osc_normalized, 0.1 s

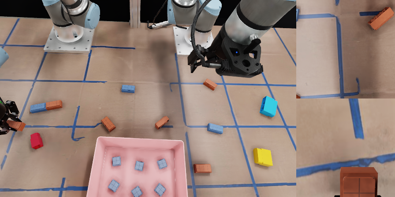R 567 -463 52, 0 0 -100, -99 17 0, 32. L 487 230 315, -15 -6 -99, -4 -100 6, 88. Camera 812 19 714, -49 6 -87, 2 100 6

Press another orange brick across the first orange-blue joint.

[-0.141, 0.097, -0.005, 0.000, 0.000, 0.134, 0.99, 0.000, 0.000, 0.000, 0.000, 0.000, 0.000, -1.00]
